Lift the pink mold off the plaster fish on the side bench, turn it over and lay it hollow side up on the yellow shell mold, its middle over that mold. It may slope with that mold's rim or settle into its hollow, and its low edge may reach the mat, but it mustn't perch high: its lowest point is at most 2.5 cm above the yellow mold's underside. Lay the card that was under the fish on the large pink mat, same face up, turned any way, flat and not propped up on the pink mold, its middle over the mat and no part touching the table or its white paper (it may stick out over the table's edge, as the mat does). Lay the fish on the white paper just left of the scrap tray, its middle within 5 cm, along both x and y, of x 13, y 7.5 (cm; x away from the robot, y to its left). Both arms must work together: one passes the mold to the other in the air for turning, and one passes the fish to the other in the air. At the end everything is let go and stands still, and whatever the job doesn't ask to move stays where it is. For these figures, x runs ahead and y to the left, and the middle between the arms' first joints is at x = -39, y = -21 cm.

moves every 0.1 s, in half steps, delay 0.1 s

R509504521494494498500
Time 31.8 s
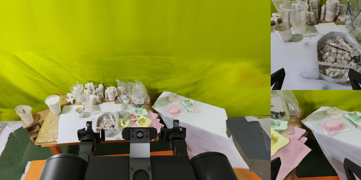C542 R559714410496537593600501504099e575712291 L446717406497538592600499503100e440713285

R513508539486486497500
R531506564484484492500
R539506571484482492500
R531514557485486494500
R535518559483486493500
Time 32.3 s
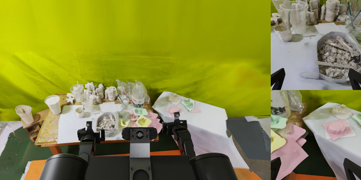C542 R563715422486548586598497517099e585709306 L446717406497538592600499503100e440713285

R530522561479482494500
R535516559482486491500
R533514558483486493500
R522524558479482494500
R526522555481486493500
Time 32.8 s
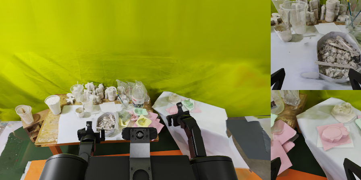C542 R569718435477562575595497532099e594701323 L446717406497538592600499503100e440713285

R533514558481486495500
R527524551479484494500
R531522553481488495500
R523516530488492497500
R517520522488494497500
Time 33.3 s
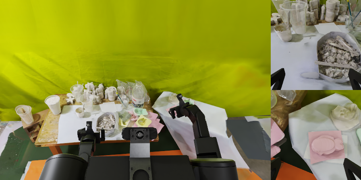C542 R575718449472571564590497543099e599691341 L446717406497538592600499503100e440713285

R514520520488492497500
R514516525488494497500
R517504524493496497500
R514510514493496497500
R512514509492496499500
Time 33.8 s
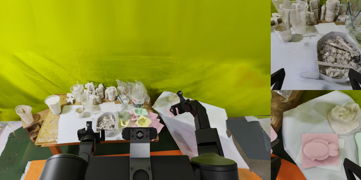C542 R577720453470576558588499548099e600684348 L446717406497538592600499503100e440713285

R511512511494496498500
R514508514494496498500
R515508512493496497500
R512506507
R508506501
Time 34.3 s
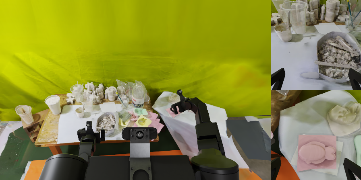C542 R578721456469578554586500551099e600680353 L446717406497538592600499503100e440713285

R506508496
R503508497
R503506497
R503506497
R505504498
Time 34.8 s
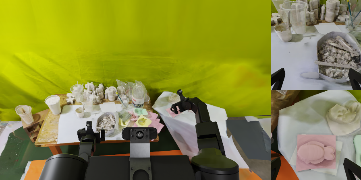C542 R579722456469579553586500551099e600679354 L446717406497538592600499503100e440713285

R504502500
hold
hold
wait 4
R496514511
R492528520
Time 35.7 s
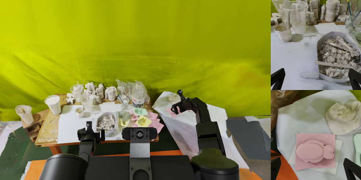C542 R580722457469578554586499551099e600678355 L446717406497538592600499503100e440713285

R488536521
R483538515
R473538509
R474534507497498503500
R479522505
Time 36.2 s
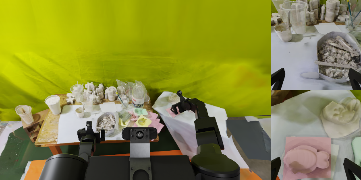C542 R580729461470578554587498550099e599673360 L446717406497538592600499503100e440713285

R483518500
R483518500
R481522499
R482528497
R481534493
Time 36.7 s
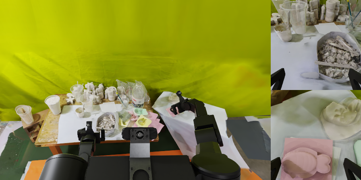C542 R580730463469577556586498550099e598671363 L446717406497538592600499503100e440713285

R480532490
R481528488
R481528488
R481528488
R482528486494498500500
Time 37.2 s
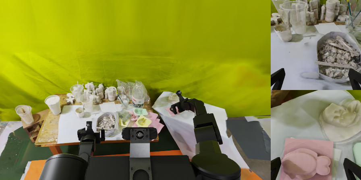C542 R580730464469577556586498550099e597669364 L446717406497538592600499503100e440713285

R482528486
R482528486
R482528486
R482528486
R482528486
R482528486
R482528486
R482526486
R490508494
R497488501
R494482498497500501500
R490480494501504503500
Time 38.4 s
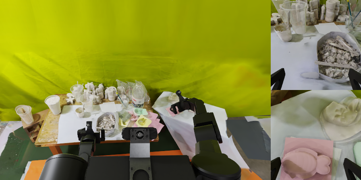C542 R580730463470580553586499551099e597669365 L446717406497538592600499503100e440713285

R483482495506506502500
R478486496506504502500
R482482502505502504500
R486480508507500505500
R488484508505500504500
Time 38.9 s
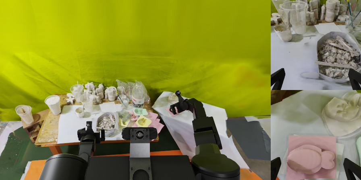C542 R579729461473580553588499547099e597674361 L446717406497538592600499503100e440713285

R488488504
R488488504
R487488506505498504500
R490494503
R494500500
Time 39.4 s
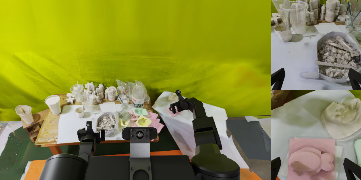C542 R578727462472579554588499547099e597674360 L446717406497538592600499503100e440713285

R494500500
R496500500
hold
hold
hold
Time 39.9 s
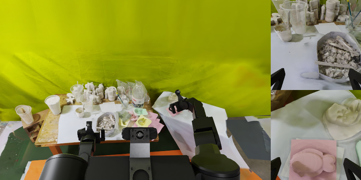C542 R578727462471579554588499547099e597675361 L446717406497538592600499503100e440713285

R500504500
R500508500
R500516500
R500522500
R503528497
R504524500
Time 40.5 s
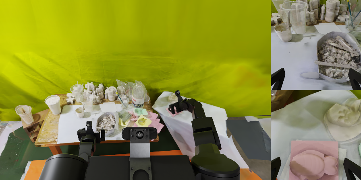C542 R577730462470578555588500547099e596675361 L446717406497538592600499503100e440713285

R504512501
R503510503
R502512505
R503514503
R504508501
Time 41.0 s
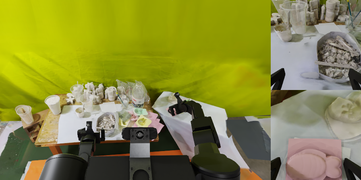C542 R577733462470578555588500547099e595674362 L446717406497538592600499503100e440713285

R504506501
R506504502
R504502501
R503500503
R503498503
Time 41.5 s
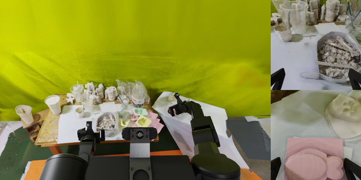C542 R577734462470578555588500547099e595673363 L446717406497538592600499503100e440713285

R504500501
hold
hold
hold
hold
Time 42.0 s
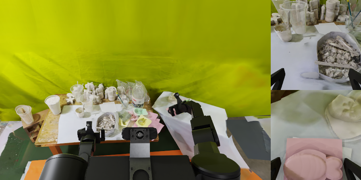C542 R577734462471579555588500547099e595672363 L446717406497538592600499503100e440713285

hold
R502500501501500498474
R500500500501500498474
R500498500500500500485
R498498499500500500490
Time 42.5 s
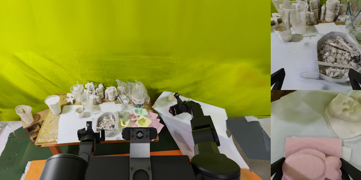C542 R578735462471579554588499547084e595672363 L446717406497538592600499503100e440713285

R500500500500500500490
R500500500500500500490
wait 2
R500492500 L512496503504508500500
R498484499 L525494508510514497500
R499470502 L537492510512524496500
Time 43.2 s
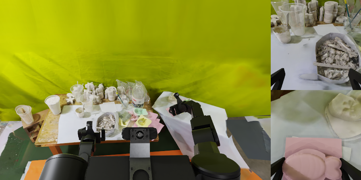C542 R577733462472580553588499548083e595673363 L448715407501534594600498499100e438712286

R501462503 L544498513512530496500
R502458501503500503490 L542498514513530499500
R500452500504500506490 L545496518516528498500
R488454487501502520490 L547494518516530498500
R477460472498502532490 L547498516514530497500
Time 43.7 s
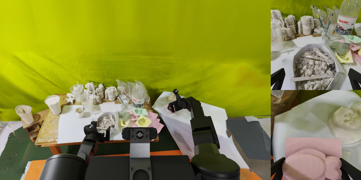C542 R573725462467579552588504548083e595676361 L459712409525520595597497475100e432711288

R473470466497502535490 L542498519513530499500
R466472465496500537490 L544496519514530497500
R460468469498500538490 L544496519514530497500
R450470470498500538490 L543498517514528497500
R449474467496500537490 L543500517513528499500
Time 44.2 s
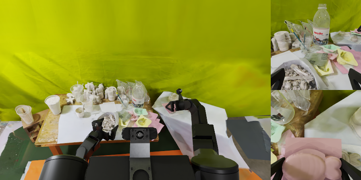C542 R564717453441565549580538547083e593685352 L473708412552502585585500448100e425709298

R453472467496500537490 L545500518513530499500
R457470468498500538490 L543498521513530499500
R457468468498502538490 L541500522513528499500
R456472465495502539490 L541502520515528500500
R454472465495500539490 L543504517513530501500
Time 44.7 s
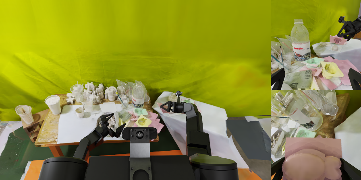C542 R553711445424546546564563544083e586694346 L484704415571488569570505429100e422706311

R456472465496500537490 L542504519513530501500
R457470466496500537490 L539500522515528500500
R458470464496500537490e478528463 L541502522513528501500
R457472466496502537490e482526463 L543502521513528501500
R457478462496498533490 L546500520513528499500
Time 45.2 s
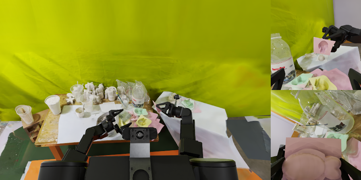C542 R541703437412516545536585539083e576702338 L496701418587476542547518413100e422699331

R451474459494498536490 L550500520513528499500
R449472465495500535490 L552500516511528498500
R465474469499500530490e481518467 L544500515509524499500
R479480477499502523490e499512474 L535504514506518500500
R489498483498498506490 L520508510502510501500
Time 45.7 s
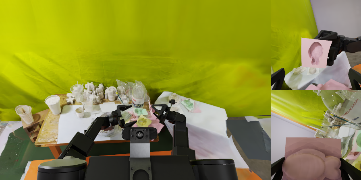C542 R530697430410492544510593536083e569707332 L506698421593469520529528408100e426690347

R495494485500500506490 L519508507501508503500
R494488489500500511490 L517506505504508501500
R491490486498500510490 L521500506504508501500
R486494486498500510490e504504484 L521498506504508501500
R486492486500500511490e508504486 L519500505504508500500
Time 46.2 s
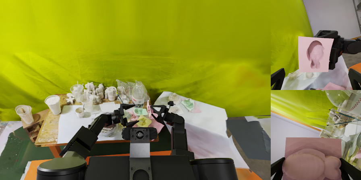C542 R528695428412484544500594534083e569708329 L510698422594468511521531407100e430686355

R487500484498498506490 L517502507504508501500
R498496489499500508490 L519502507504508501500
R499494491 L513502505502506501500
R500498496 L509504504
R500498496 L506504502
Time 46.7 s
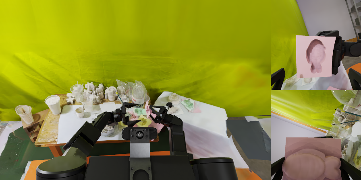C542 R526694426412481543496594534083e568709327 L512697423594466505517533407100e433682359

R500500496 L504504501
R500500496 L504504500
R500500496 L506502500
L504502500
hold
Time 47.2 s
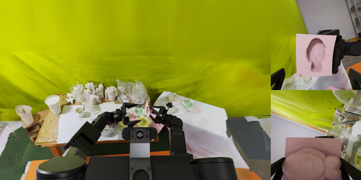C542 R526694425412481543496594534083e568709327 L512698423594467505517533407100e434682359

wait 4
L512496503
L524492505503500497500
L540484507504500495500
L542484508502500494500
L532488506
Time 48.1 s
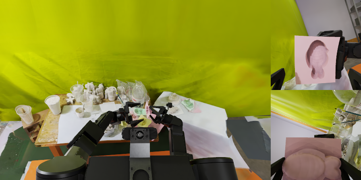C542 R526694425412481543496594534083e568709327 L518696424594465504517535408100e437682361

L523492507501498496500
L517494507
L516492504
L512492503
L510492502
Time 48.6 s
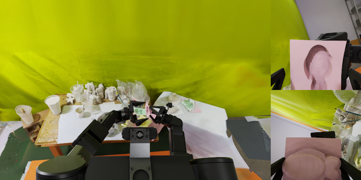C542 R526694425412481543496594534083e568709327 L524695425593464504518535408100e442681362

L512490503
L514488503
L512488503
L507490505
L501492503
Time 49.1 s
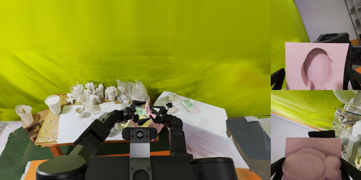C542 R526694425412481543496594534083e568709327 L526694424593465504517535408100e443681363

L499492504
L499494504500498496470
L497492503500498496470
L499494504499498497483
L500494500501500498490
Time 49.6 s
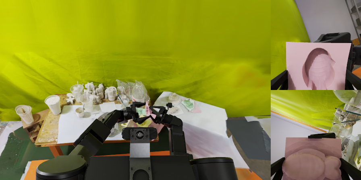C542 R525694425412481543496594534083e568709327 L526694425593465505518536408080e443681363

L498496499501500498490
L500496500501500498490
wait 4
R500500500500500500517
R500500500500500500517
R500502500498500499513
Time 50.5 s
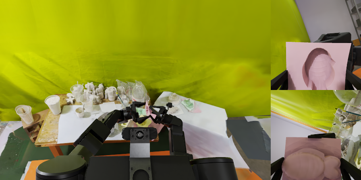C542 R525694425412480543496594534097e568709327 L526693425593463505519535408080e443681363

L501504498
L501504498
L501504498
hold
R518500503
R536500506
R561504515500502494500 L497506501497494507490
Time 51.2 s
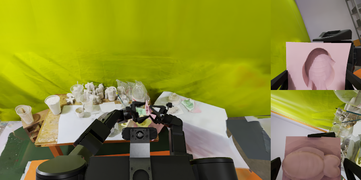C542 R526694425412480542495594534099e569709327 L526693425593463505519535408080e443682362

R585510525501504486500 L495508502492490514490
R571510526501504487500e565478521 L491494496495494507490
R559508532501502481500e566472528 L480504501494488515490
R548520530502498468500 L480510507488480525490
R559520536504502463500 L478502500489480523490
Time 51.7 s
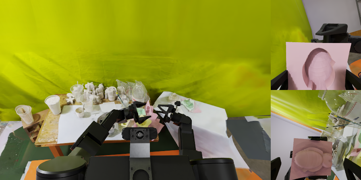C542 R540696429410492543509593536099e581704330 L527697427597483517522531407080e440686358

R565518538504502463500 L479500498491480524490
R563520536503502465500 L481498499490480526490
R563522537501502464500 L480494501491480524490
R564520534501502464500e562452533 L480496503491480524490
R566520534503502465500e563448531 L482500502490480526490
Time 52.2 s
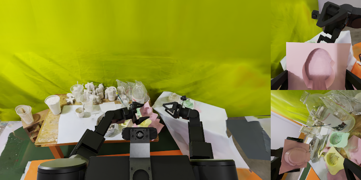C542 R553700436412517544536584540099e593696337 L523701428593513536531526409080e438693349

R570522534502502462500 L486500499490480526490
R568522535501504464500 L492496499491482524490
R566518534503504465500 L498494499489482523490
R569518533502502467500 L497494501489480523490
R570518534500504466500 L496498499491480524490
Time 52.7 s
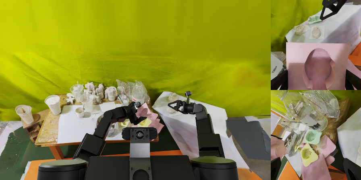C542 R565704442420539546559568544099e602687343 L519705429579541547540525412080e440697345

R568520535501506464500 L497504497489482523490
R555522530503504465500 L498506499488482525490
R549524528502502467500 L499504502488480525490
R539528526502502467500 L501506503488480525490
R535530525501504464500 L503510503490482526490e521490517
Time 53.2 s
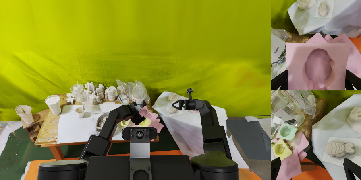C542 R576711450438561550578542546099e606679349 L517709430553567552550525417080e448698345

R526532521501504464500 L504516506489482528490e517486522
R522530521503504465500 L504524506488484532490
R517526522504502467500 L511530511488482530490
R510518519504500474500 L519538505489486523490
R508512518504500480500 L516540502488490519490e518480524
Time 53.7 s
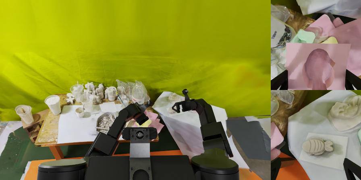C542 R580719454458574553588518545099e606676352 L517715431528581551557529423080e454696348

R509510514502502484500 L506534507491490518490e506478528
R506512511501502486500 L503526508494494515490
R500510511500500489500 L498522506495494513490
R496506509499500491500 L504524501494494510490
R499504513501500492500 L509516504494496509490e505482519
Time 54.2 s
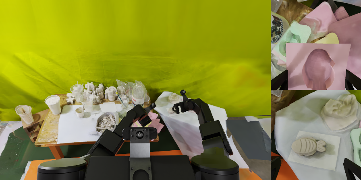C542 R582722456468578554589506544099e606674354 L519722431515587547559531425080e458693352

R503506510501500492500 L506514507496496509490e501478524
R503506510499502491500 L499514508497496512490
R501504509500502494500 L494516504496496509490
R497502507 L496512500
R500500504
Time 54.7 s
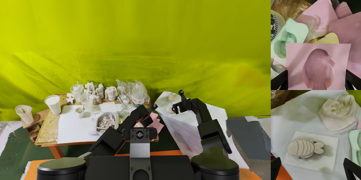C542 R581724458473579555590500544099e605674355 L520725431508589545560532426080e459690355

R503498503
R503498503
R502498505
R502498505
hold
hold
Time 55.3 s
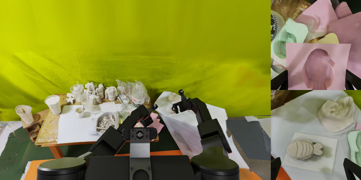C542 R582723458473579556590500544099e605674356 L520725432508589545559532426080e460690355

hold
hold
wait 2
R492506503 L501504503
R487512506500498500500 L503508503501500498490
R475518509500496500500 L505512504
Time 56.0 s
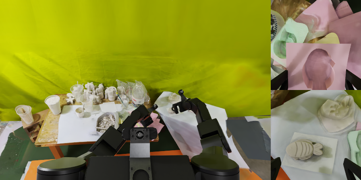C542 R581725459473579555590499544099e603673357 L520726432508589545559532426080e460690356

R471522512 L507516503501502498490
R474526511497496501500 L507518503e491490512
R479526509 L504516501e488488515
R496518505 L497510503
R504518501 L483512506
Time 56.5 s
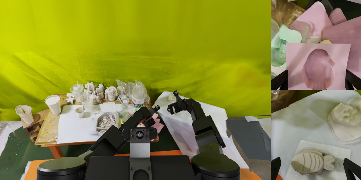C542 R575729461471579554588500547099e599672361 L524727432509588546558533426080e460688357

R504518500 L481516503500498500490
R500516500 L484514502
R497514501 L485514500e480494507
R499512502 L486516499e479492509
R500514500 L481514503
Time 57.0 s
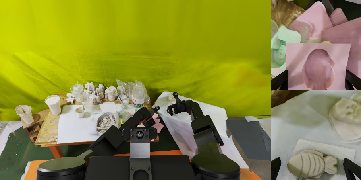C542 R575733462472579554588500547099e597671363 L524729432510588546559532426080e460688358

R502512501 L481510505
R500510500 L484508502
L486508503
L486508503
L484506502
